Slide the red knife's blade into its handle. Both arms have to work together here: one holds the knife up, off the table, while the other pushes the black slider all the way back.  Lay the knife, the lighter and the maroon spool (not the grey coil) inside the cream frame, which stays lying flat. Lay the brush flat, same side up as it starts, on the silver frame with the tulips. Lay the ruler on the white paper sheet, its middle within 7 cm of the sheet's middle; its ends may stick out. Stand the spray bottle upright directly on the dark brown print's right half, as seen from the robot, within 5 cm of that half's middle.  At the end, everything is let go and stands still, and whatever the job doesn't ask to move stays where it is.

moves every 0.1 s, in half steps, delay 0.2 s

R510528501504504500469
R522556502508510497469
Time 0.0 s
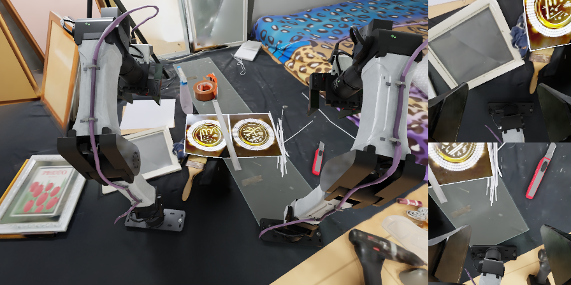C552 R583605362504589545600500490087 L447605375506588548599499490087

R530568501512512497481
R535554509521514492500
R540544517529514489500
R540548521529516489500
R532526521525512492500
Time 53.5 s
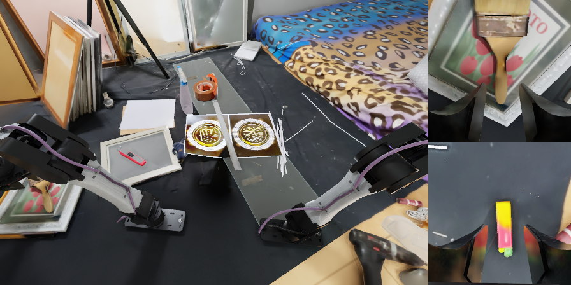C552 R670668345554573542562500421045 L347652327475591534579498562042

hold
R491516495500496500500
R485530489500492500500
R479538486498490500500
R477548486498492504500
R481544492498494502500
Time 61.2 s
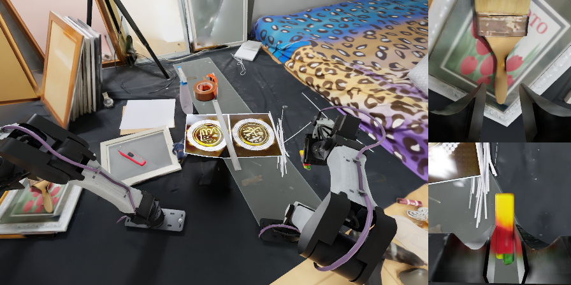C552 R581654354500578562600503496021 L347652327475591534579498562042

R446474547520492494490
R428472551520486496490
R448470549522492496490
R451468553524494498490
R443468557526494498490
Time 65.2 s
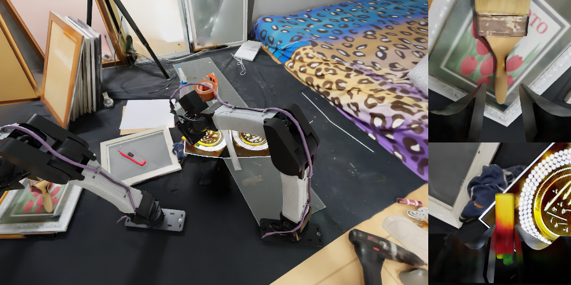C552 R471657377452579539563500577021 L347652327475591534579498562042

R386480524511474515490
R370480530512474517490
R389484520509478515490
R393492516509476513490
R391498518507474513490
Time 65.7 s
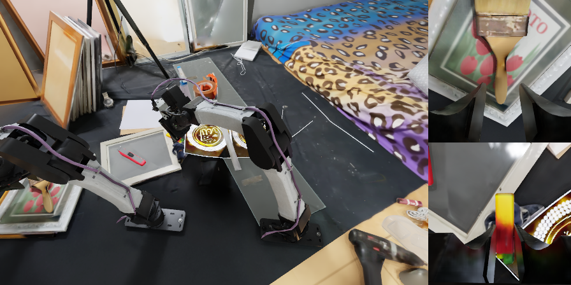C552 R456657380447578534554500584021 L347652327475591534579498562042

R376502523509470515490
R397504515507474513490
R406522508507478511490
R414534506507484511490
R411538510509486513490
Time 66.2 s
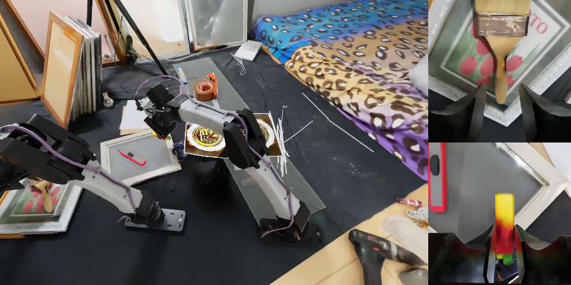C552 R442660383443578527544501590021 L347652327475591534579498562042

R426530507507488513490
R434524508507490515490
R441514509510492517490
R439512514512492519490
R441512511512492519490
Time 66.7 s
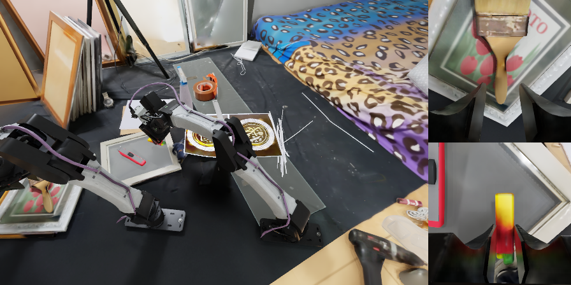C552 R437669383444579524541502591021 L347652327475591534579498562042

R439510514512492521490
R439502514514492523490
R437500516514492523490
R439504515514492523490
R441512513514492521490
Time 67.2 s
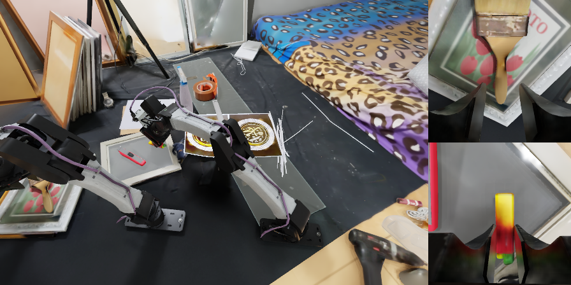C552 R436673383445580523541502591021 L347652327475591534579498562042

R443510513514492521490
R445510511514492521490
R447508509512494519490
R451508508512494517490
R452506506510494517490
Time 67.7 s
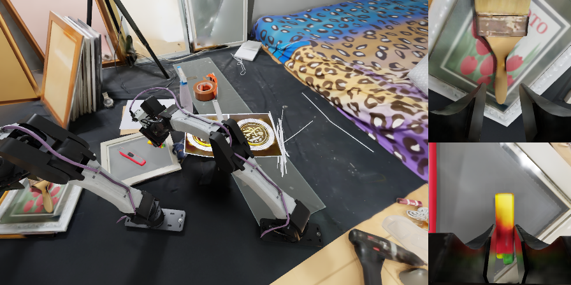C552 R435674384443579524541501591021 L347652327475591534579498562042

R452506506510494517490
R456504506509494515490
R463504507507494513490
R473502508507496511490
R483500510505498508490
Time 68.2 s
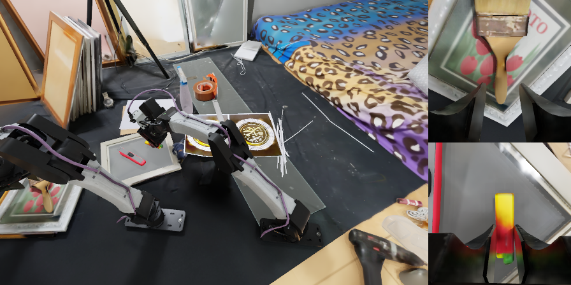C552 R431675384440576525539501592021 L347652327475591534579498562042

R487500509505500506490
R489500509505500506490
R491500507
R495502507
R498502504
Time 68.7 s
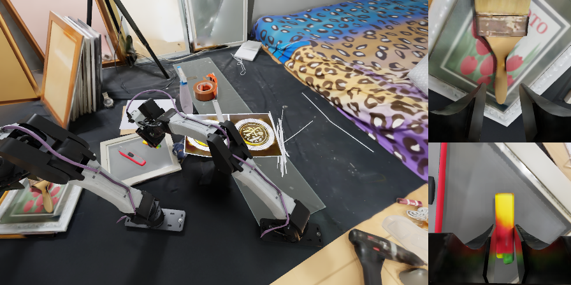C552 R429675384437574526538500592021 L347652327475591534579498562042

hold
hold
hold
hold
R504502500
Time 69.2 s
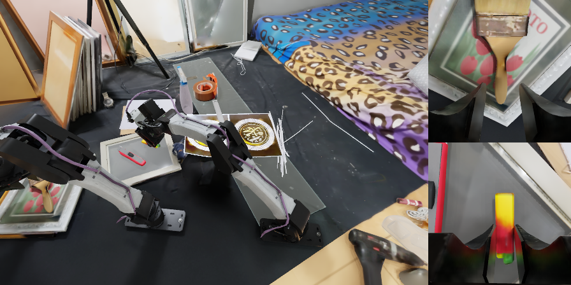C552 R429675385436573526538500592021 L347652327475591534579498562042

R504502500
R504502500498500498518
R504502500498500498518
R504502500498500498516
R506502501
R506502501
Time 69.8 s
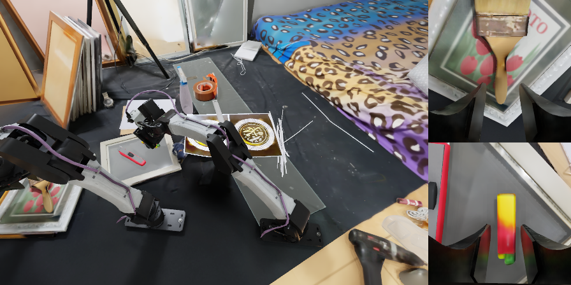C552 R428675384436572526537500593038 L347652327475591534579498562042

R506502501
R506502501
R504458502
R504414500
R522378494500508500500
R541348490502516502500
R567360484502528502500
R546358494507526509500
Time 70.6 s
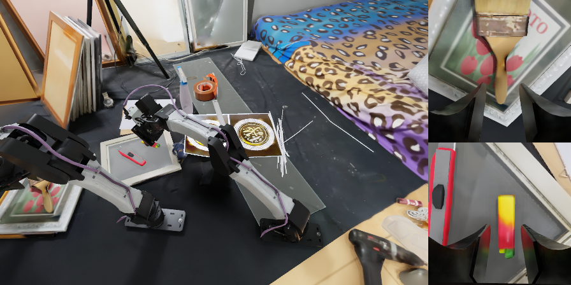C552 R431671383440577523538502592038 L347652327475591534579498562042

R546348500514534517500
R515360515518528522500
R515378513516526523500
R524382516518528524500
R549384508518532524500
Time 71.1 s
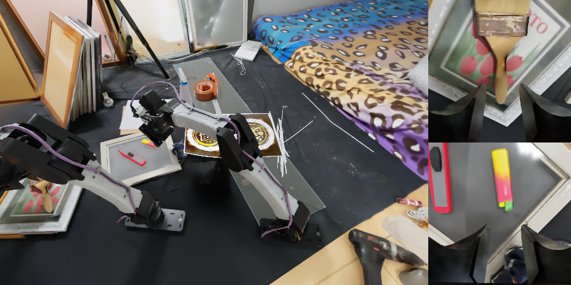C552 R442664379449582528550501587038 L347652327475591534579498562042

R563374504520536526500
R534364517525530530500
R532368523527532532500
R542384522525532530500
R567404512520536526500
